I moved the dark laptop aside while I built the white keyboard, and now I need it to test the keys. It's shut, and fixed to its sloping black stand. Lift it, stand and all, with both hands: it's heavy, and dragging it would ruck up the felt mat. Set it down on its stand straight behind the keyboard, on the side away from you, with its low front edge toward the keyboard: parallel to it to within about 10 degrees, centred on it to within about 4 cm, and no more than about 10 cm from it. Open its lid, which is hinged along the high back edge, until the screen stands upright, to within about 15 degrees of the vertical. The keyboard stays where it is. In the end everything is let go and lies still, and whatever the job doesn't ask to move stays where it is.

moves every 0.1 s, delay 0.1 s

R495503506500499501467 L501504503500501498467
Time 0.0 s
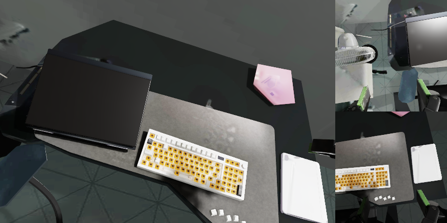C553 R627616317509588546598499481088e585572173 L408619356510589545599497484087e399573206

R489505511500499502467 L502507506500502496467
R480509519501498504469 L503514510499504492470
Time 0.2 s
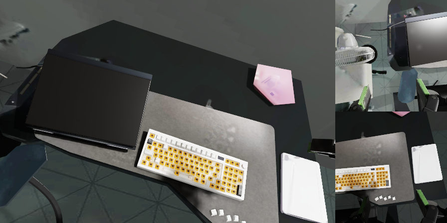C553 R626617318508588546598500482081e586571173 L408620356512589545598495483080e399573207

R477511523501497506479 L504517512499505490480
R475514523501496507489 L504518513499506490490
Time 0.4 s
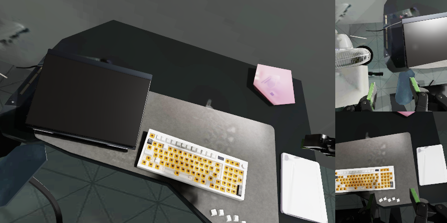C553 R621619322505588547599503483062e588569175 L409623358519588543597489480060e396570210

R476514523501496507500 L504517513499505491500
R475513521501496508500 L504517512499505491500
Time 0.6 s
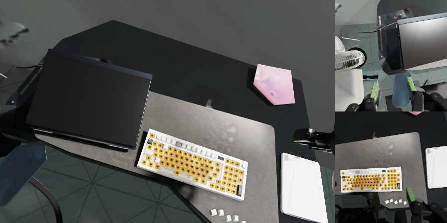C553 R616622327499588547599509486055e592565179 L410627360527587541596482477055e392567213

R475514520501496509500 L503517512499505490500
R475516520501495509500 L504517511499505490500
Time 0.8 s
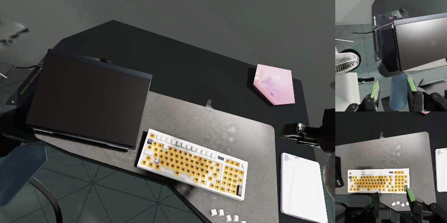C553 R611625331492588548598514489055e596562182 L411631363534585539593475474055e389565218

R475516519501495509500 L504517511500505490500
R474517518501495509500 L504517511500505490500
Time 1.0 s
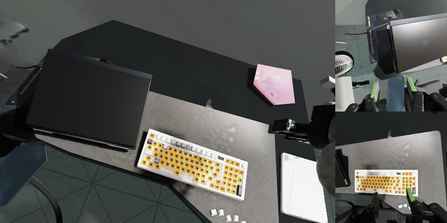C553 R606628335485587548598521493055e600559186 L412634365541583537590468471055e385563222

R474516518502494509500 L504518510499505490500
R474517518502494509500 L504518510499505491500
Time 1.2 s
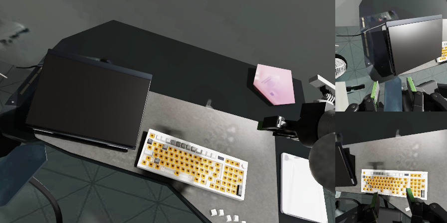C553 R600632339478585548596527497055e604557191 L412638366549580535587461468055e381561227

R474518518502495510500 L504517511499505491500
R474518517501495510500 L503518511499505490500
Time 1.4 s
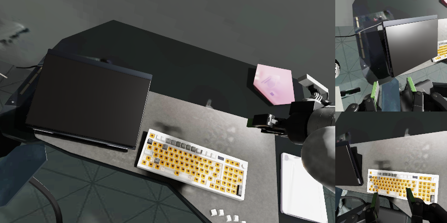C553 R595635342470583548594533501055e609555197 L413642368555577532583456466055e377560232

R474518516501494510500 L503518511499505490500
R475517516502494511500 L504518510500505490500
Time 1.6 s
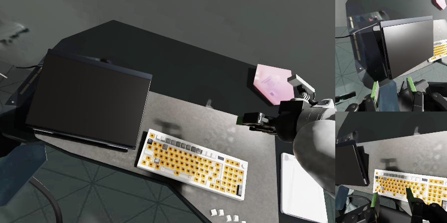C553 R589639346463580547592540505055e614553203 L414646370561573530578449463055e373558238

R475518516502494511500 L505518509500505490500
R474519515502494511500 L504518508499505490500
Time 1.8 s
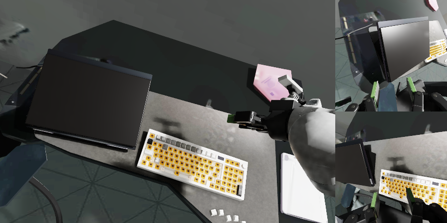C553 R584643349454576546588547509055e619552210 L415649372567569527573444461055e369558245

R474519516502494511500 L504518509499505491500
R475519516502494511500 L504518510499505491500
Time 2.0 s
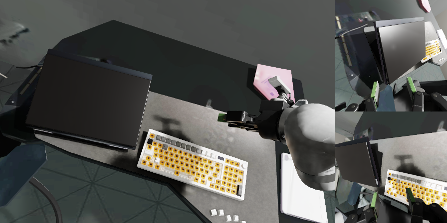C553 R578647351446572545583554514055e624552219 L416653373573564524567438459055e366558251

R475520515501494511500e513503545 L504519509499505490500
R475520514502494511500e510504545 L504519508499505490500
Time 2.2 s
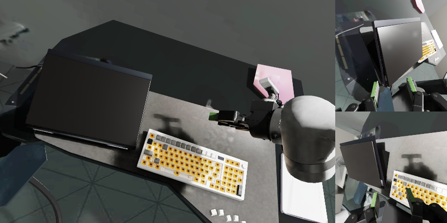C553 R573651354439566543578560518055e628552227 L417657375578559521562434458055e363558258

R475520514502494511500 L504518508499505490500e486507536
R475521513502494512500 L505519508499505490500e483512534
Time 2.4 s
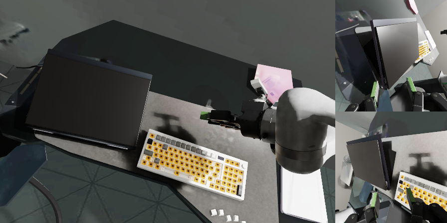C553 R567655357432561541572566523055e631553236 L418661376583553517555429456055e360560265

R475521513502494512500 L504519508499505491500
R475522513502494512500 L506519507499505490500
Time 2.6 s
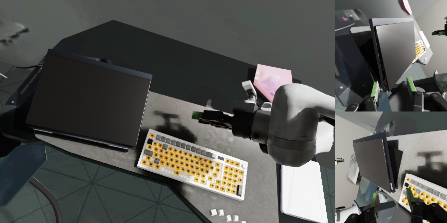C553 R562660359425554538565571527055e634556245 L419665377587548514548425455055e357563272

R476522512502494512500 L505519506500505490500
R476522512501494512500 L505519506500505490500
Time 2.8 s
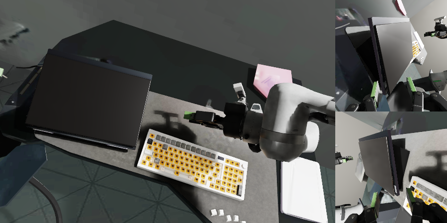C553 R556664361419547535557576531055e638561254 L421669378590541510541421454055e351568278

R477522511501493512500 L506518505499505491500
R487513507501496506500 L503511503499503495500
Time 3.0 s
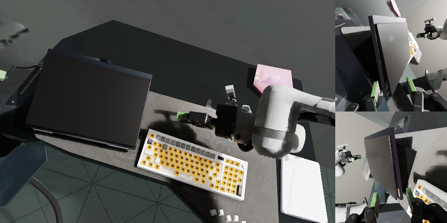C553 R551669363413539531548581534055e644569263 L422673379594535507534418454055e346574282

R489512506501497505500e514527519 L503510502500503496500
R487510504502496506500e513527517 L504509501500503495500
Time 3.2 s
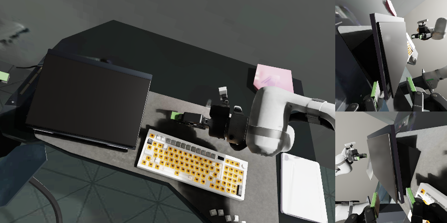C553 R548672364411535529544582536055e647575268 L423675380595531505530417454055e343579286

R484516505501495509500 L506512502499503493500
R493512505501498505500 L503508503500502496500
